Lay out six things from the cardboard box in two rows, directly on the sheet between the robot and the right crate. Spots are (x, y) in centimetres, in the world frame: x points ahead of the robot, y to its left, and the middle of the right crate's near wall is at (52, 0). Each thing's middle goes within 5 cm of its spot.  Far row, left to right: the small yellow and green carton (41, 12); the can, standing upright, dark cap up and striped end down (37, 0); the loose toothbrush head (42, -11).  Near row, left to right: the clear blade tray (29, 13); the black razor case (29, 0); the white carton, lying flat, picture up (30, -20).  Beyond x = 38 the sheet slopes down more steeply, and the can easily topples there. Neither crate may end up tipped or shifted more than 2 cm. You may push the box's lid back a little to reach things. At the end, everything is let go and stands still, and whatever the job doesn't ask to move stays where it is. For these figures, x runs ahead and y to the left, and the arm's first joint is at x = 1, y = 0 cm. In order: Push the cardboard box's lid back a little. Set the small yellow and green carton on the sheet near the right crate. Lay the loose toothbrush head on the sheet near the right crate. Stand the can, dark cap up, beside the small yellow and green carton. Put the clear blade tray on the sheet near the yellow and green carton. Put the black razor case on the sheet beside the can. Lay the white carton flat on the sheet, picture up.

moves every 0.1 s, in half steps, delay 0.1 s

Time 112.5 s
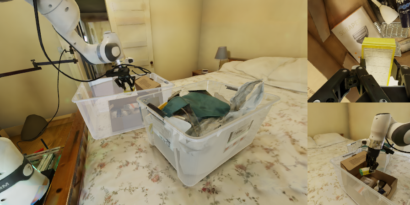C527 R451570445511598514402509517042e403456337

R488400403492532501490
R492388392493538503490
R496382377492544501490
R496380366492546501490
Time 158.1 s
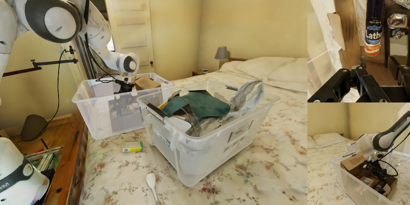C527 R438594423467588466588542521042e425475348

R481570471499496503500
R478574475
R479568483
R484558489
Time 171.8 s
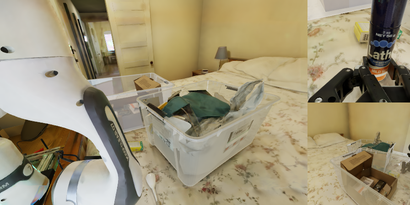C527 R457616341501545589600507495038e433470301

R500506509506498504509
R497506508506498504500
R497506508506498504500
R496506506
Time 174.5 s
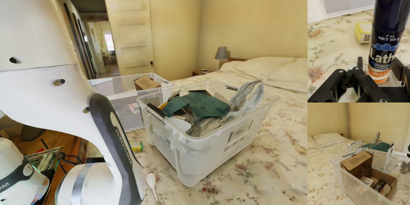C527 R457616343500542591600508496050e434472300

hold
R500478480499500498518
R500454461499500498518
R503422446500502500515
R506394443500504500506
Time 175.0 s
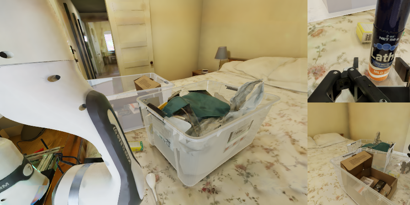C527 R456614340499543590600508498065e432470300

R506366454
R503346468
R500338489498498496500
R497336503497494493500
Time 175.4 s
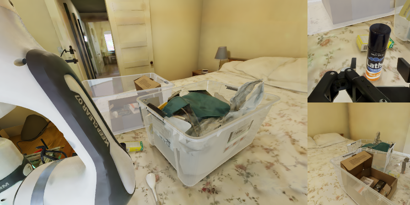C527 R457598333499543590600509497068e418459299

R494350520490482487500
R492366532485472480500
R491378543481464478500
R493386553479460477500
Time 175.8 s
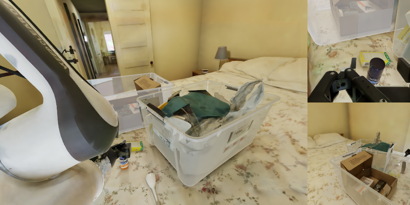C527 R457577334493547588600502507068e395449301

R493392558479458477500
R493394560479458477500
R494398562478458475500
R497400563478456475500
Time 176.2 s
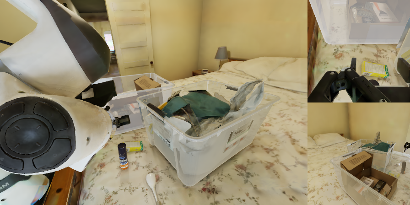C527 R455562341481558579596492528068e377446304

R497406569479456477500
R495414574479456477500
R494426581480460480491
R494436586484464483491
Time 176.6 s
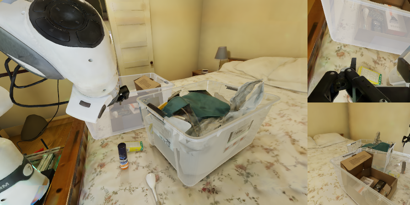C527 R454549351474570567586485549067e365446306

R494446581487470486494
R492454586489474490500
R491460589492476491500
R492464595492478491500
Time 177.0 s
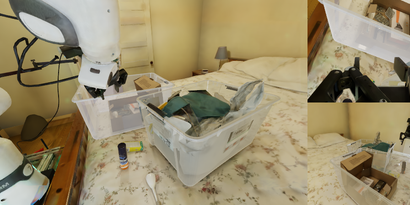C527 R451541362471577557577483562059e360447306

R496474576493484494500
R498478580493484494500
R501484587494484492500
R500486598493484490500
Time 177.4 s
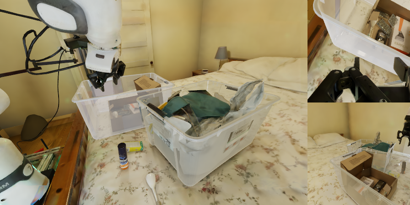C527 R448537373469580551570483569059e359447307

R503490586494486492500
R503492592495486493500
R503494597495486493500
R504494608495484493500
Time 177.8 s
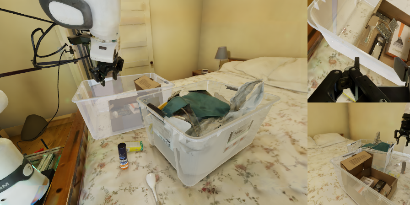C527 R445535383469583546565483574059e359447308

R505496592496486495500
R505496596496484495500
R505496601495484493500
R502494613495482493500
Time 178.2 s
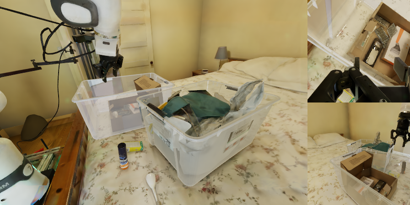C527 R443534394469586541559483579059e362446310

R503496597496486495500
R501498602496486495500
R500502605496484495500
R497502617495482493500
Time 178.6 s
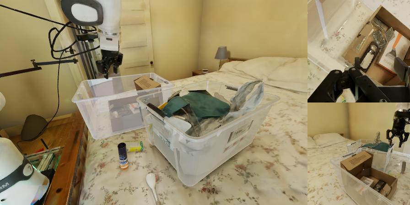C527 R441534405470589536553484583059e366446312

R499502601496484495500
R496512605496482495500
R497522606496482495500
R494530616495480493500
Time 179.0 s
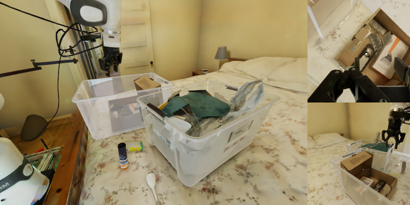C527 R439534416472591530546486588059e372446316

R494526601497482497500
R491538600497482497500
R493550597497482497500
R491562600496480495500
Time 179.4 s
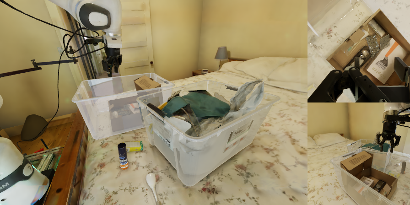C527 R437538426474594523538488592059e379446321

R490552587499484498500
R490562581500484500500
R491572574499484498500
R490584572497484497500
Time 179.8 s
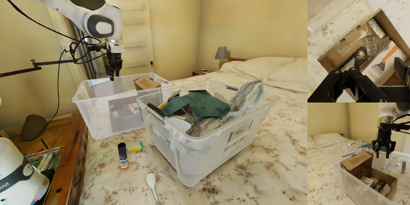C527 R436546434477596518530490595059e387448326

R487570565500488500500
R485576561500488500500
R487582556500486500500
R488592553499486498500
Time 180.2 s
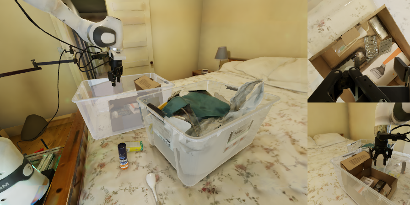C527 R434557438479597513524492597059e393451331

R488578551500488500500
R487582549500488500500
R487588549497488499500
R487596549497486497500
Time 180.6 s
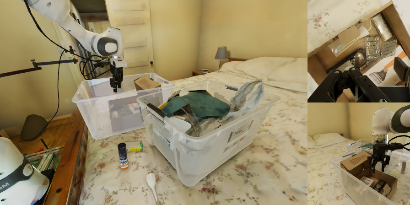C527 R433567440480598510519494598059e398453335

R488580547500490500500
R486586548500488500500
R488592547499488498500
R488602547497486497500
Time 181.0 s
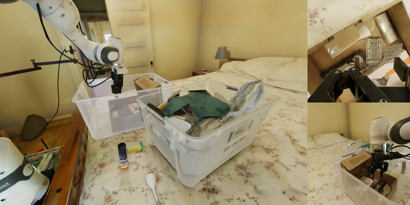C527 R432579443483598506512496599059e403458341

R486586543497490499500
R484586542501492502500
R485580541
R487576536
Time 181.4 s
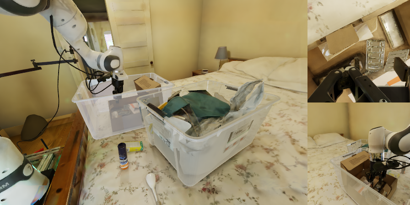C527 R430590445485599503508498600059e407462346

R488560533
R488554532
R488548532
R487546530
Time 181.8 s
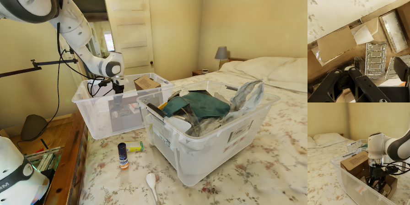C527 R429597446484599503507498600059e410465349

R489544529
R488542527
R490540526
R490540526
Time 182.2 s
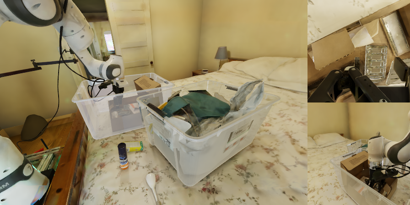C527 R428601446484599503507498600059e411467351

R490540526
R492536526
R492530526
R493524525
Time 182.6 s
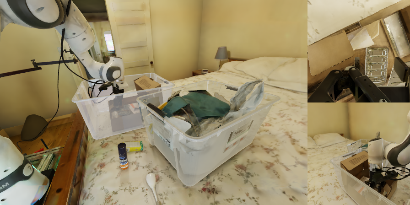C527 R427603447484599503507498600059e411468352

R493520525
R495520524
R494518520
R496516515
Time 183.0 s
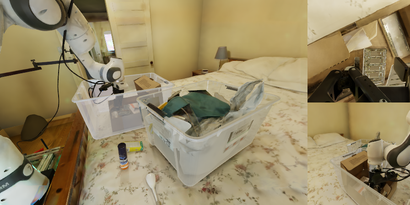C527 R427605448484599504507497600059e412469354

R499510507
R502502504
R502496499
R501494497
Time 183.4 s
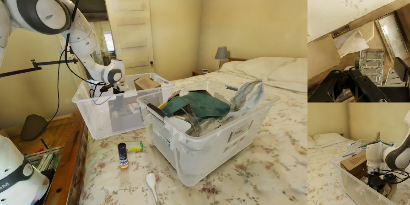C527 R426607450483599504507497600059e412471355

R498494496
R498496495
R498496495
R498496495
R498496495
R498496495
R498496495
R499510492497498499500
R498524490497496499500
R498536490
R499544494498496496500
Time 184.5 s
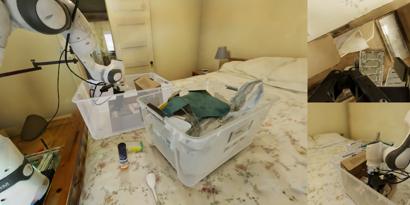C527 R427607450483599504506497600059e412472356

R506546499499498494500
R511546504500498489500
R509536505500500491500
R509532505500500491500
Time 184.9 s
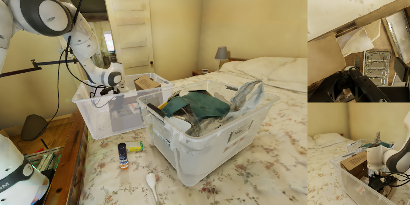C527 R427612448486599502505498600059e412473357

R509530505500500491500
R509526505501500493500
R504528505
R502530505
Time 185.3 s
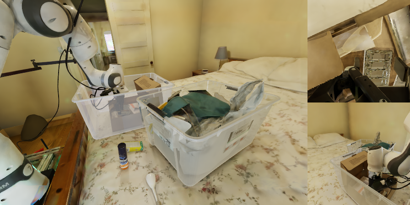C527 R428614449490599502504498600059e411474359

R504530505
R504530505
R504526505
R502522505
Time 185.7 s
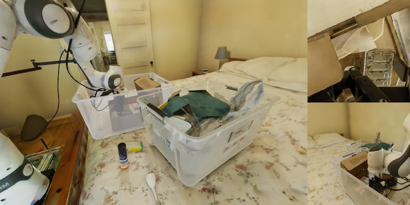C527 R428616448490599502504498600059e412475359

R503518507
R503516507
R503514507
R503514507
R502514505
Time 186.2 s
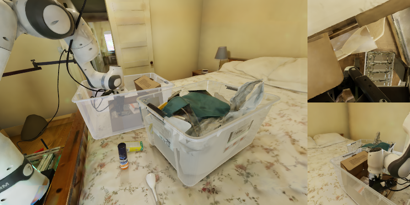C527 R428617448490600502504498600059e412475360

R502512505
R502506505
R502502505
R502498505
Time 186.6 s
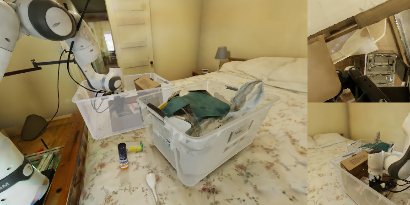C527 R428619449491600503504498600059e412476361

R502496504
hold
hold
hold
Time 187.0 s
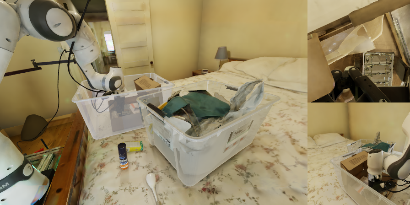C527 R428618449491600503504497600059e412476361

hold
R499500498497500499460
R499500498497500499460
R498500496498500501460
R498500496498500501460
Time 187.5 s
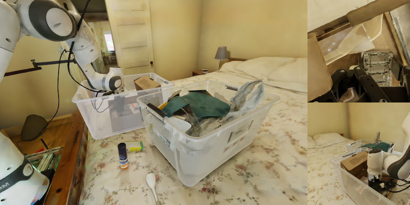C527 R428618450491600503504497600047e412476361

R499500494498500501460
R499500494498500501460
R499500494
R500500496
R500500496
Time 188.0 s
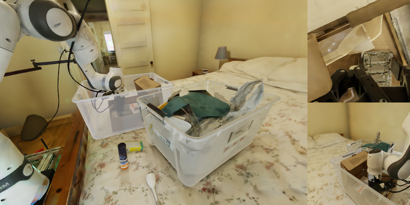C527 R428618450491600503504497600047e412476361

R498500496
R494492492501500506490
R491482484501500513490
R492464482500500515490
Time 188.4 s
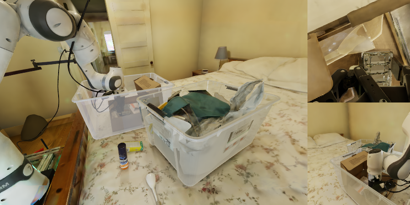C527 R428618449491600502505498600047e412476361

R496448480502500514490
R505424487502498510490
R513406494505498507490
R518392501504496505490
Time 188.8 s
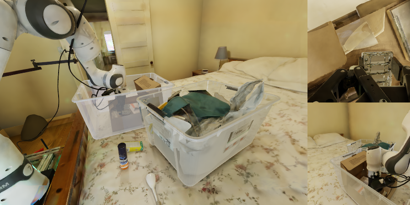C527 R430613447486599501506500600047e413474357

R525384507504496505490
R516412506503496503490
R507442506504496505490
R497472503504496505490
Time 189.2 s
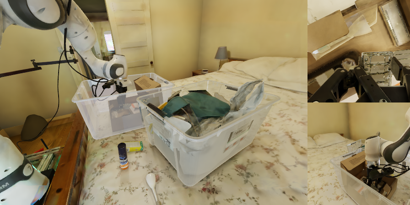C527 R434600448486599501506500600047e411469353

R490488502504496505490
R491492504504498505490
R491492504504498505490
R495492502504498505490
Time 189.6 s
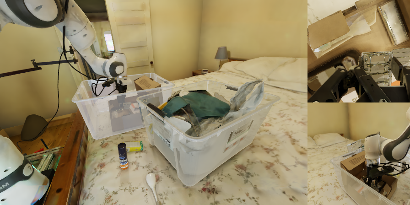C527 R434598448485599501506500600047e411468352

R498494501
R499496498
hold
hold
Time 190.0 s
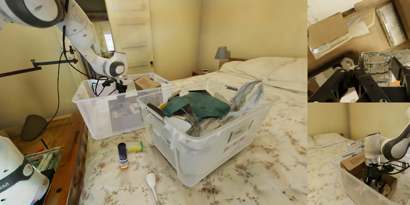C527 R433598448483599503505498600047e411468352

hold
hold
hold
hold
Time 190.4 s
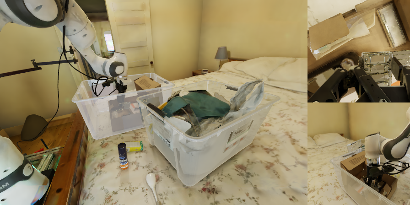C527 R433598448483599502505498600047e411468351

hold
hold
hold
hold
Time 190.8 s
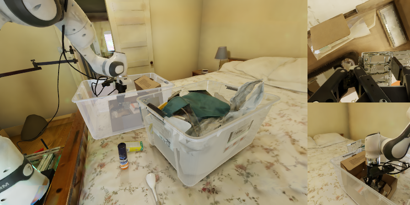C527 R433597448483599502504498600047e411467351

hold
R509460481501494497490
R515418459501488497490
R519380439501482497490
R520354421497478499490
R516346412497476499490
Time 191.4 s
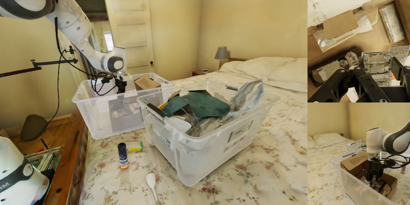C527 R435588444484599503500497600047e408462346

R513348411497476497490
R511354410497476497490
R511358410496476500490
R511364406496476500490
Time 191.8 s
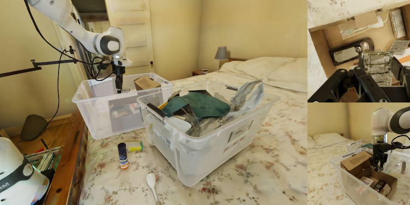C527 R439565433485599501489497599047e397453334

R513370400497474499490
R512384388497472499490
R511394375497472499490
R509420376497470499490
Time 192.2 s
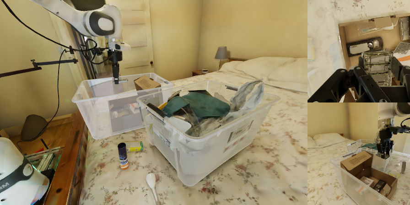C527 R441546420486599499477498597047e385448325

R505440382497468499490
R502456390497468499490
R499474418498474501490
R498482420498476501490
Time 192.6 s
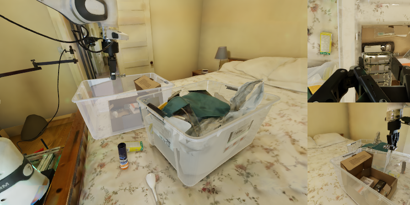C527 R443537404488599496462499593047e374446317

R499486413498474501490
R500488402497472499490
R501488419497478499490
R500494415497478499490
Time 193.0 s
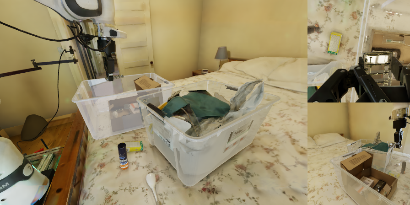C527 R443536392488599495452498587047e367446312

R500498410497474497490
R501504399497470497490
R504502415497476497490
R503510413496474495490
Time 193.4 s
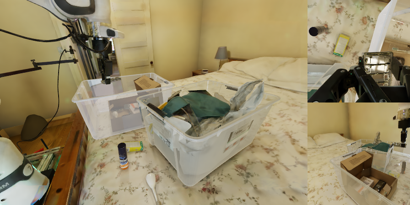C527 R442536383488599495443498582047e361446308

R503520411493470494490
R503530403493466494490
R506524425495474493490
R506536434497478493490
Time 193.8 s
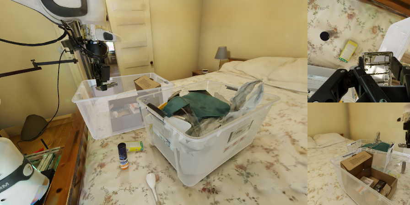C527 R440540369489599492432498573047e355448303

R506548438499478492490
R504562435499476492490
R506548449497482493490
R504556459497484493490
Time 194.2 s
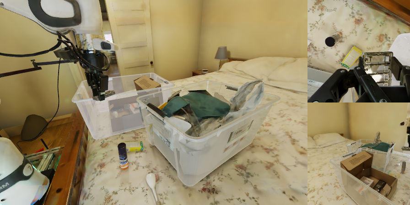C527 R439547360490599491425498566047e351450300

R503562468497484493490
R502576471497484493490
R505562476498486495490
R504566483498488495490
